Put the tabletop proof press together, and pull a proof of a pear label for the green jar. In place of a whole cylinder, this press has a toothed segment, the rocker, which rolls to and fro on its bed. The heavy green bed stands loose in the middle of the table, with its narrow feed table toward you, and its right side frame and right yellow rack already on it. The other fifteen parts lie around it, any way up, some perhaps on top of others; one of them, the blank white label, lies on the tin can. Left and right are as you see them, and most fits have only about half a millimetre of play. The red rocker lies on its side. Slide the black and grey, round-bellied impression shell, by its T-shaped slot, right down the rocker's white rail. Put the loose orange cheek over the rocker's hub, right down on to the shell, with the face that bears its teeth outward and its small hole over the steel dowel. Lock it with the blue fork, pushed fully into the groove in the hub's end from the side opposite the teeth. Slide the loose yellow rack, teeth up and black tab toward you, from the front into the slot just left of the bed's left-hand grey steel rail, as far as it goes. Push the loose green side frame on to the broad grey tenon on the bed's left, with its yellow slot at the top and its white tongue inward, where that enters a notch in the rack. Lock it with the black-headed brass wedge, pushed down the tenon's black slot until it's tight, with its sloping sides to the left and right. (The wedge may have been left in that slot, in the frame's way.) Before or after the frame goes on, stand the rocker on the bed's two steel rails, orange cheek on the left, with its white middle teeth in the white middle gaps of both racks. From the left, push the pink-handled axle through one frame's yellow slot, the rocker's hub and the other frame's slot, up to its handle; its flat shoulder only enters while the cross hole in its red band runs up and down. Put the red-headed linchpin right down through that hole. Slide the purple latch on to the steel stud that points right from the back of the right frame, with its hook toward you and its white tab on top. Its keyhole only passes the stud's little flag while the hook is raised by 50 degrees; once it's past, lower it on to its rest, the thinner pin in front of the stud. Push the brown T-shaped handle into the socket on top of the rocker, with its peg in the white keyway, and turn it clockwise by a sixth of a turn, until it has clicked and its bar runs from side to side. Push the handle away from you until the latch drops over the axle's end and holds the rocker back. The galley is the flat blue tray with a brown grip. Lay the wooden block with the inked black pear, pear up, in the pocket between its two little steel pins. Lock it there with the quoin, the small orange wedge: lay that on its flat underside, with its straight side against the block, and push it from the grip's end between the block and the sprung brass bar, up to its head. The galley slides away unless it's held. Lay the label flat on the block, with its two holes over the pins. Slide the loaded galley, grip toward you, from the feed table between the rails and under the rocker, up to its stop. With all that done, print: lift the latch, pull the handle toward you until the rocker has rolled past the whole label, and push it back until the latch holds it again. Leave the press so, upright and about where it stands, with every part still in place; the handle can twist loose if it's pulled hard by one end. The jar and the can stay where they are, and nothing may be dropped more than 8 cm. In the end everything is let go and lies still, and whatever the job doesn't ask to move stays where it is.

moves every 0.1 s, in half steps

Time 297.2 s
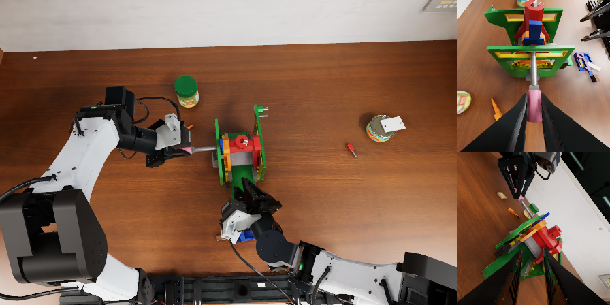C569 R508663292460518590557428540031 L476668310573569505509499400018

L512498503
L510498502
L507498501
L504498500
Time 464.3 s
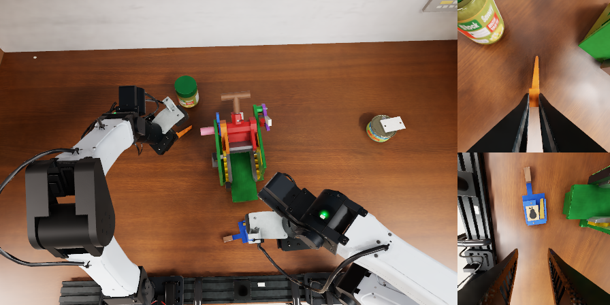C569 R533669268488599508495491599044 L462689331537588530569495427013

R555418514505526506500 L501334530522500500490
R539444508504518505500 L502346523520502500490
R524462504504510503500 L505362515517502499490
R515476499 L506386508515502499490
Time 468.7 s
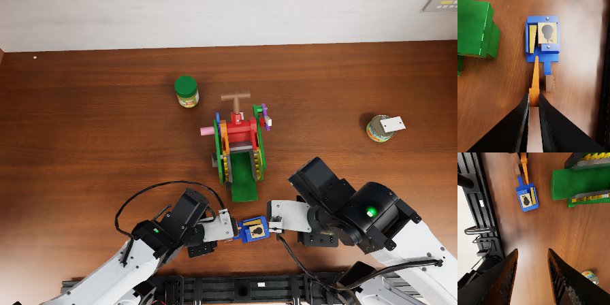C569 R540659269488599511506490599044 L493694263549586511523499403013

L497508495
L497506495
L497506495
L497506495
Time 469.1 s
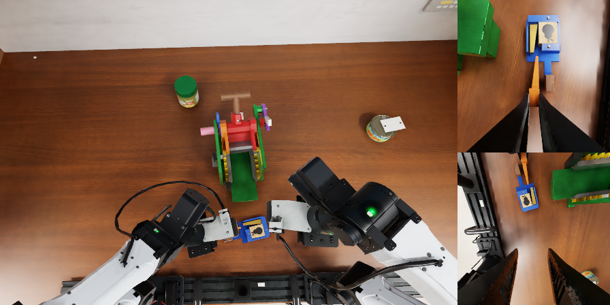C569 R540659269488599511506490599044 L493694263549586511524499403013

L497506495
L498504496
hold
hold
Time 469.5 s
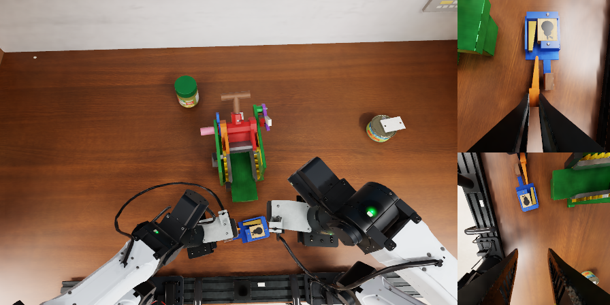C569 R540659269488599511506490599044 L493695262549587511524498403013

hold
L504500500
L507500501
L511502504
L512504506502500499490
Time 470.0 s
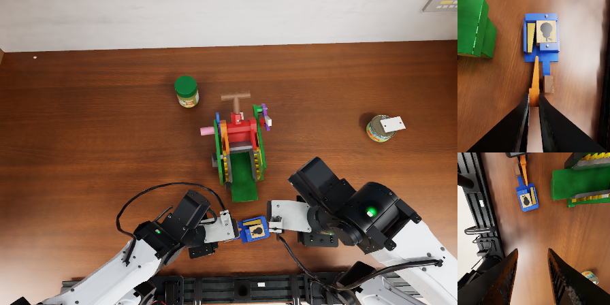C569 R540659269488599511506490599044 L494695262550586510523499403013

L514502507
L514500507
L511500508497498504490
L512496512495498504490
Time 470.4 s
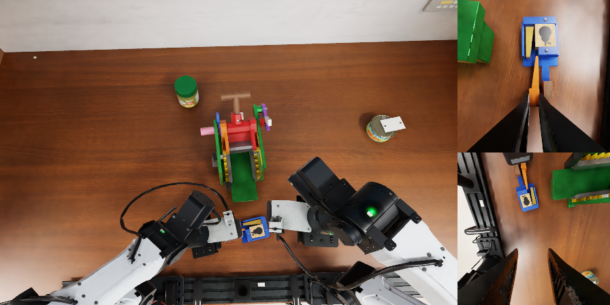C569 R540659269488599511506490599044 L496696262550586510522498403013

L510494513
L505494511
L502494510
L502494510
L502494510
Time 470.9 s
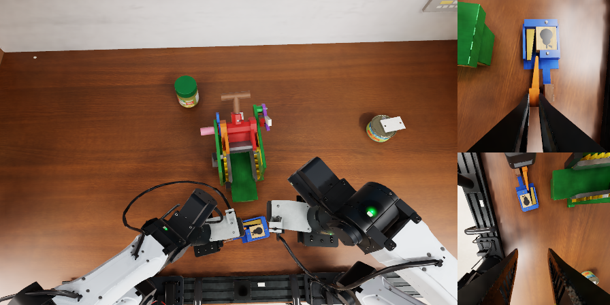C569 R540659269488599511506490599044 L497696263549586509522497403013

L502494510
L502494508
L502496508
L502496508
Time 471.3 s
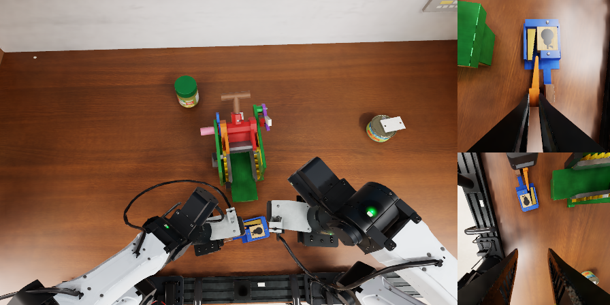C569 R540659269488599511506490599044 L497696263548587508523497403013

L503496505
L502496504
L503496501
L503496501
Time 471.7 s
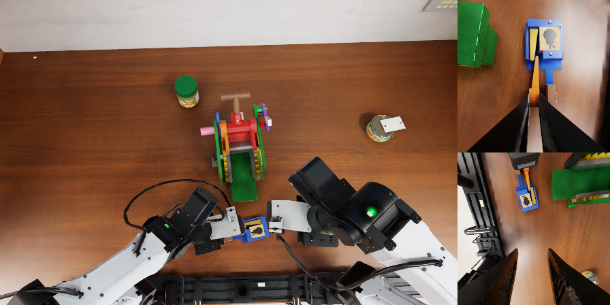C569 R540659269488599511506490599044 L497696264548587509523498403013

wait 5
L504498500
L505498502
L508498503
L508500503
L510502502
L512504501
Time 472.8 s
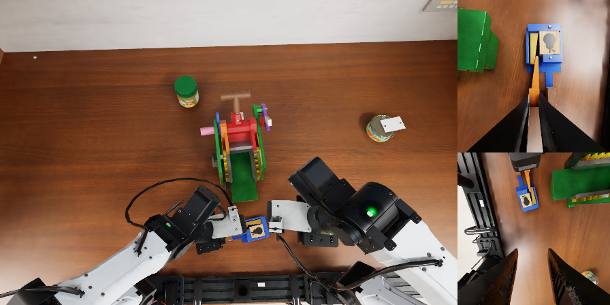C569 R540659269488599511506490599044 L498695264548587509523498403013

L517504503
L520504504
L520504506
L520504504
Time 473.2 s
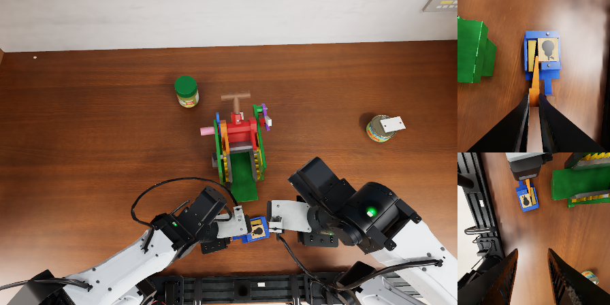C569 R540659269488599511506490599044 L501695264549587509522497402013

L515504504
L513506505
L515506504
L511504504
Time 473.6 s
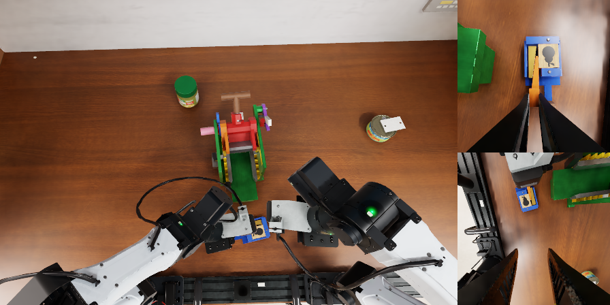C569 R540659269488599511506490599044 L504695264548587509522497403013

L509504505
L509504505
L508504503
L504504505
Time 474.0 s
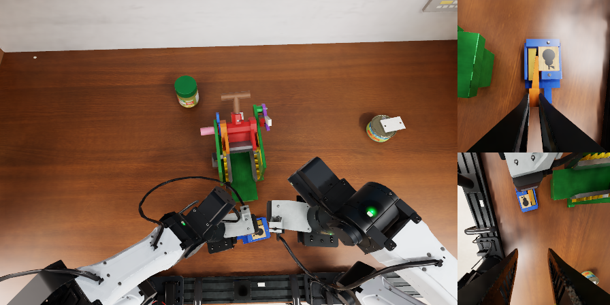C569 R540659269488599511506490599044 L505695264548587509522497403013

L503504505
L503504505
L502504504
L502504504
hold
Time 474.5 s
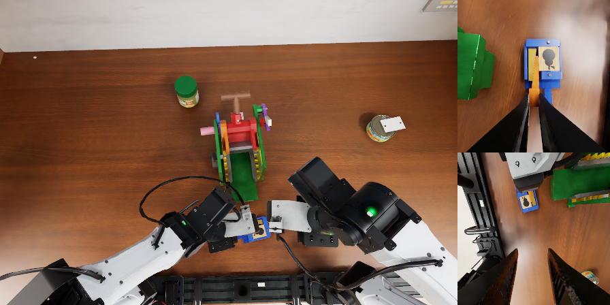C569 R540659269488599511506490599044 L505696265549587509523497403013

hold
hold
hold
L498502501500498500514
L498502501500500500505
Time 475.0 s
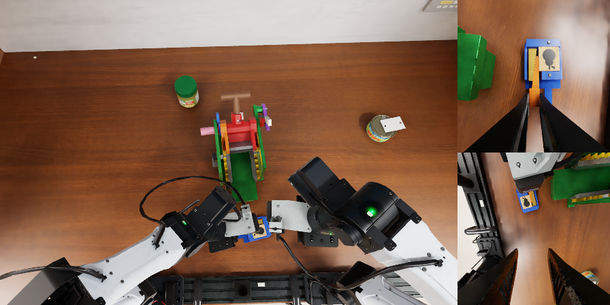C569 R540659269488599511506490599044 L505696265549587509523498403018

hold
hold
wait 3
R505496502503504501500 L498498496
R510490502504508503500 L498494496
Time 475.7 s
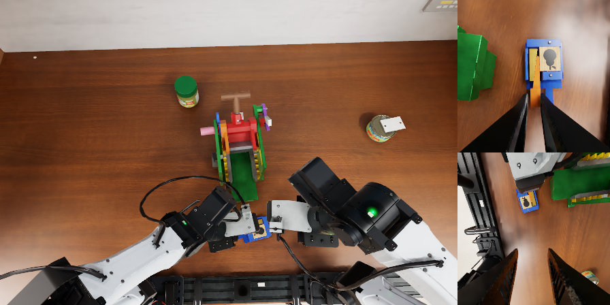C569 R541658269487598512506489599044 L505696265548587509523498403018

R523476507507514506500 L494482496
R532466511510520506500 L492468497501500497500
R538452515515526508500 L497446504506498493500
R542444518518528509500 L500432509507496492500
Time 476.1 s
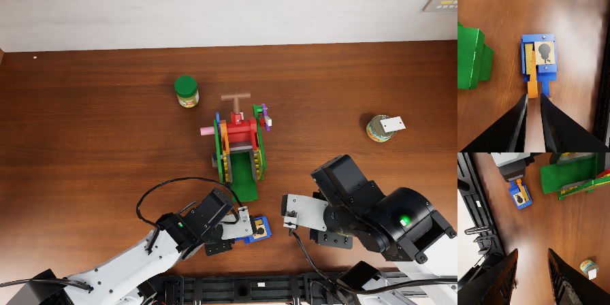C569 R547652270485597519519484597045 L503693263547588508523496403018

R542446518518528509500 L503436512504486494500
R540452519515526508500 L504442514498476496500
R530468512510518506500 L507460514494464501500
R519478508506512504500 L510474513490456502500
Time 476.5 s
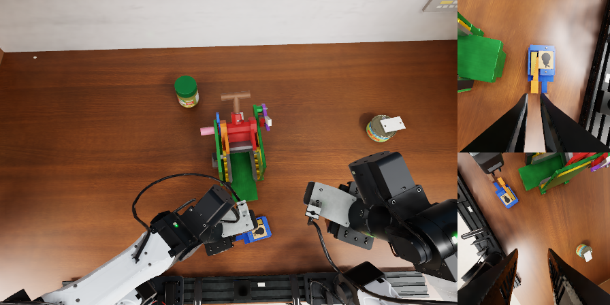C569 R554644273485594529534477591045 L504686264546588511533495406018

R506490504 L512482512488450503500
R502494504 L510490511485448505500
L507494510484444508540
L507496510484444508540
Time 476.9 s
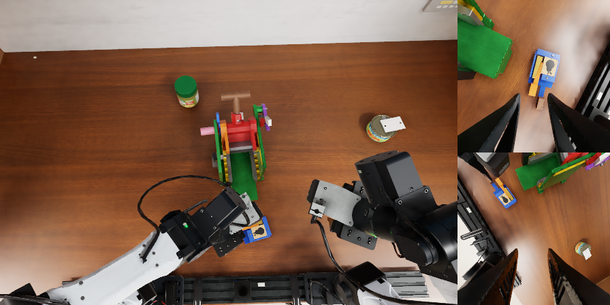C569 R554643273485594530536477590045 L506685264539591514554489416048

L508494512486444507540
L506494513486442507540
L507494510486444507527
L508494512486444507508
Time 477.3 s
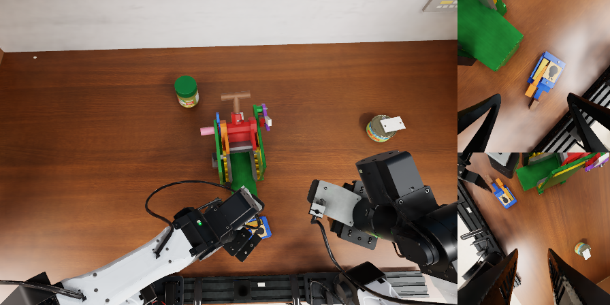C569 R554643273484594530535477591045 L508685265532594514573485434096

L510494511486444507500
L510494511486444507500
L509494509486444507500
L509494509486444509500
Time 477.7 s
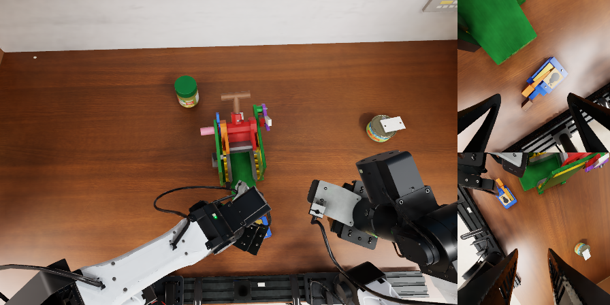C569 R554643273484594530535477591045 L510684266523597512588484456096

L508494507488444508500
L511496508487444506500
L508496507487444506500
L510496506488444508500
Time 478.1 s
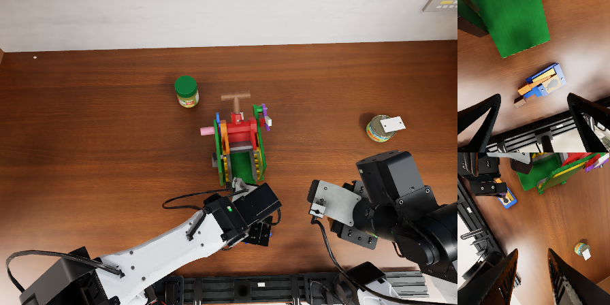C569 R554643273484594530535477591045 L512684267516598509597486482096

L510496506486446509500
L510496506486446509500
L510502506487450506500
L509508505489452505500
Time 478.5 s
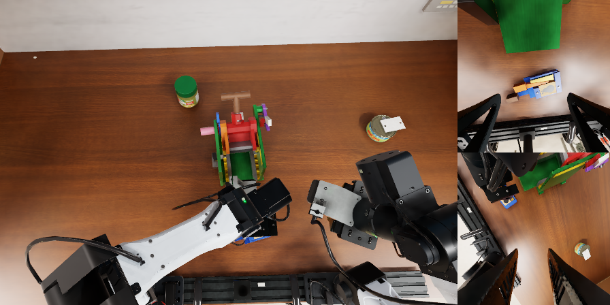C569 R554643273484594530535477591045 L514685269510599506599490507096

L507514501491462504500
L504516500493472503500
L503516501495480503500
L503512501495484503500
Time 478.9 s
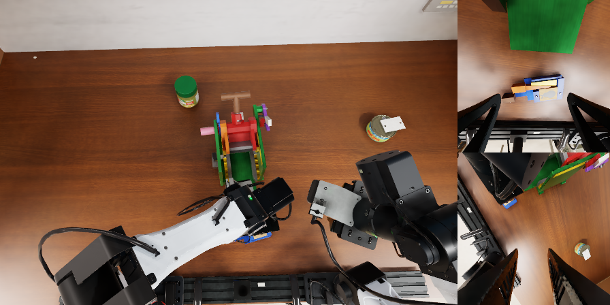C569 R554643273484594530535477591045 L514688269506600503598493520096

L504514500496490502500
L505514502498492501500
L505514502
L503510501
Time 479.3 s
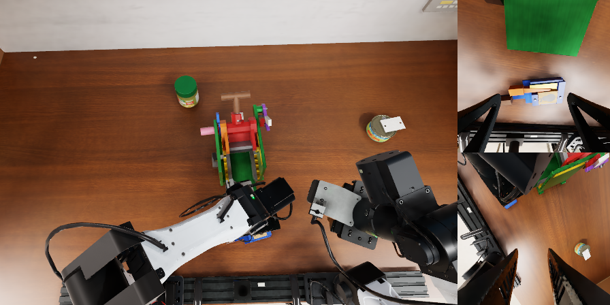C569 R554643273484594530535477591045 L515690269506600502597494523096

L500506500
L497504499
L497504499
L497504499
L497504499
hold
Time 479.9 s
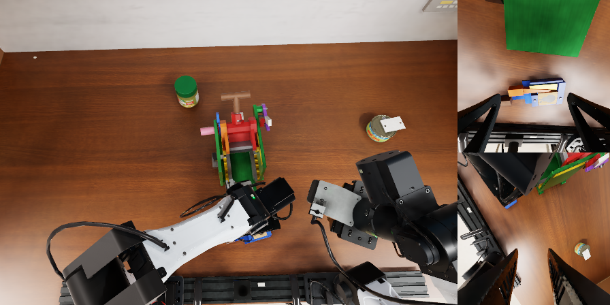C569 R554643273484594530535477591045 L515690269506600502597494524096

hold
hold
hold
hold
L499506498500498500500
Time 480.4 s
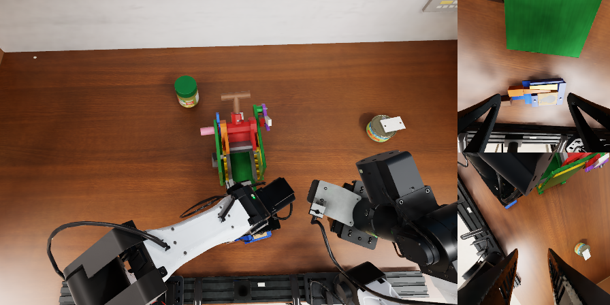C569 R554643273484594530535477591045 L515690269506600502597494524096

L498512496500496500500
L496518495500494500500
L491522491496492502500
L486520489495494504500
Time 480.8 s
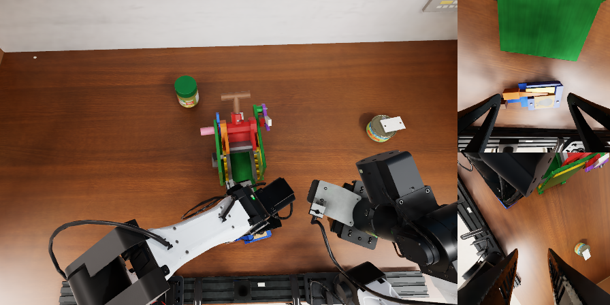C569 R554643273484594530535477591045 L516692270508600503596492527096

L489518490497496504500
L489518492
L489520492
L489522490
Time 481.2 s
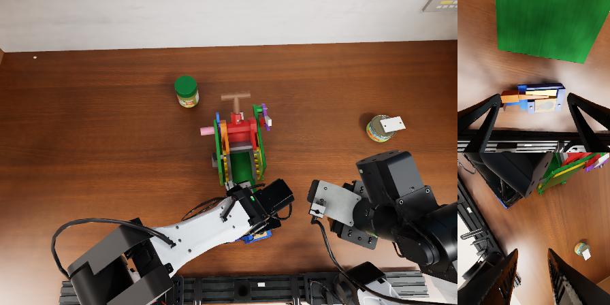C569 R554643273484594530535477591045 L516693270508600503595491529096

L489520490
L489518490
L489514492
L489510492
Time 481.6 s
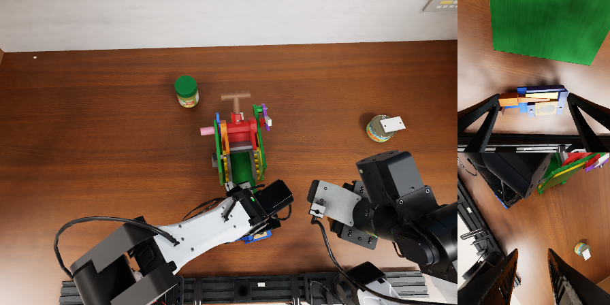C569 R554643273484594530535477591045 L516695270508600503595491529096

L487510491
L487510491
L487512491
L489510490
L489510490
L487510491
L487510491
L487510491
L487510491
L487510491
L489510490
L487510491497502504470
L487510491497502504470
L484510490496502506486
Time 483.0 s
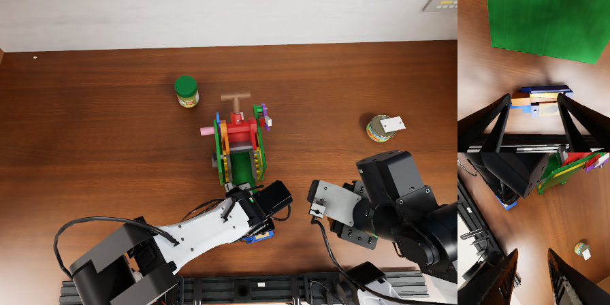C569 R554643273484594530535477591045 L516695269509600503595491529067

L491506495
L494506496
L494506496
L494506496
L494504496
L494504496
L494504496
L494504496
L494504496
L495504498
L495504498
L495504498
L495504498
L495504498
L495504498
L495504498
L495504498499500503506
L495504498499500503506
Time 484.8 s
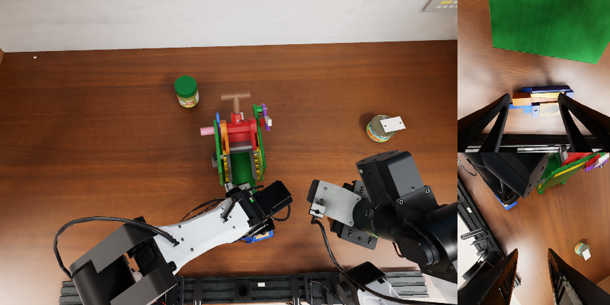C569 R554643273484594530535477591045 L516695269508600503595491529071

L496504497
L499504498
L499504498
L499504498
R508504507500502500529 L500500500
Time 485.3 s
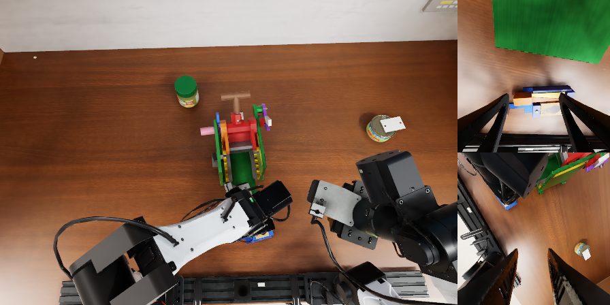C569 R555643273485594530536477590052 L516695269508600503595492529072

R516506515501506502529 L500496500
R532514531499512503513 L503484501501500497500
R544522546498516505500 L503472501504500494500
R531524534495508503500 L505472502504500494500
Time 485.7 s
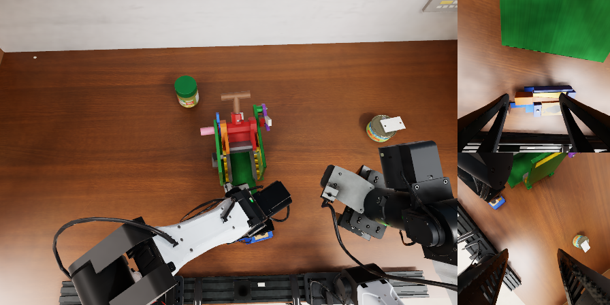C569 R562644279487593533547476585073 L515695269506600502596493528073

R531530532493506503500 L509464505505500491500
R539532539494510505500 L515456508507500488500
R547534544494514507500 L519448511510498484500
R547538544492514506500 L526446517511498481500
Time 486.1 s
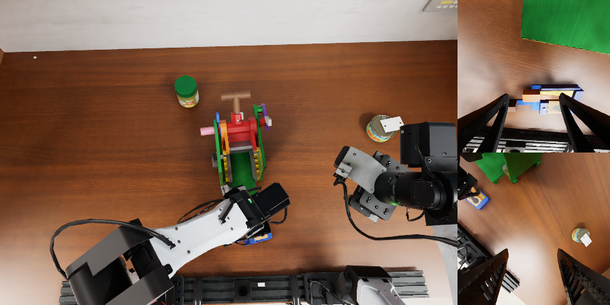C569 R570647287489594533556479580073 L512695267503600500596497528073

R548538546493516508500 L531442519512498479500
R548536546493516508500 L534442521514498478500
R549534548494518507500 L535446523514498478500
R549528552497518508500 L535450523514498478500
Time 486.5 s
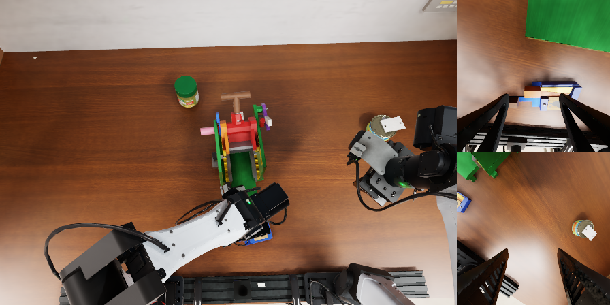C569 R580653295491595530567484573073 L512693267504600500596496528073

R550522554499520507500 L533452522512498479500
R552518557499520507500 L533452522513498481500
R552520559499522507500 L534452521513498481500
R552520559499524507500 L532460520511498481500
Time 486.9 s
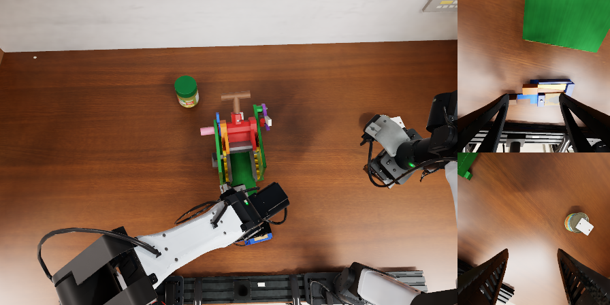C569 R589657304492595529575487565073 L513690267507600503596492528073

R553522557499526507500 L526470517507498488500
R554520558499528507500 L520480515505498491500
R554522558499528507500 L517486512504498494500
R554522558499528507500 L511492508
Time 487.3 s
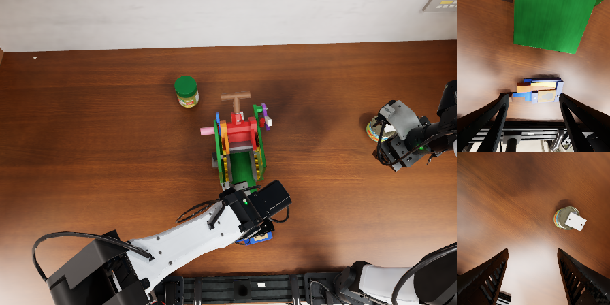C569 R599661313494596528584490554073 L515688268511599505595488527073

R556524558499528507500 L507494506
R556522558499528507500 L504496503
R556524558497530508500
R559526559497530508500
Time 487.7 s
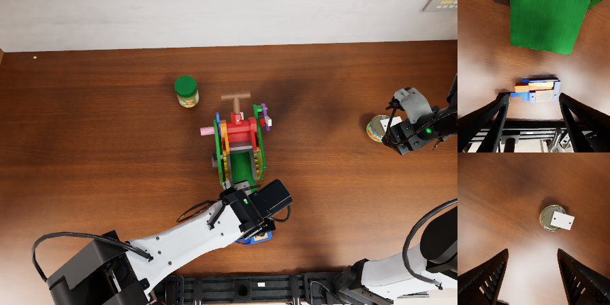C569 R609664322495596528591493542073 L516687269512599505595487528073

R558526557497530508500
R554530554496528506500
R546532547496526506500
R538532538496522506500
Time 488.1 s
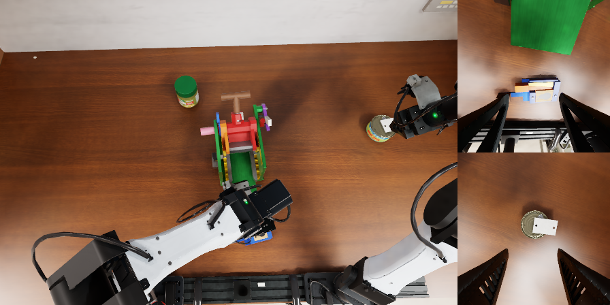C569 R618668332496596528595495530073 L516687269512599505595487528073

R527528525495518504500
R520526519495514504500
R517526516496512502500
R516528515496510502500
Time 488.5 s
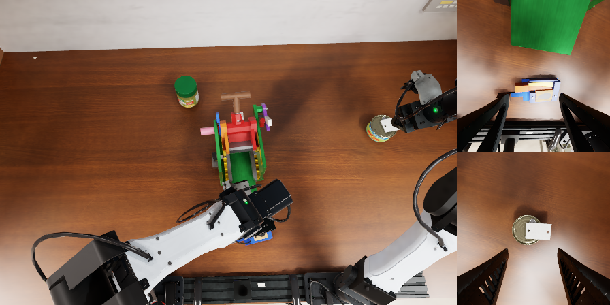C569 R621671335496596528597497524073 L516687269512599505595487528073

R514528511496510502500
R515524513496508502500
R514520511498508501500
R511520508497506499500
